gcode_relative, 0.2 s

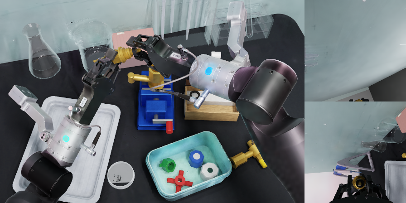R 557 12 295, 70 64 -32, -12 -33 -93, 31. L 560 62 274, 64 -59 49, -32 37 87, 24. Camera 98 59 852, 52 -8 -85, -15 -99 0

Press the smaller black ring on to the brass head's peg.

T1 G91 G1 X-6.0 Y-5.6 Z2.7
T2 G91 G1 X-0.8 Y1.9 Z-2.4 A0.9 B-0.5 C1.2 S10.1
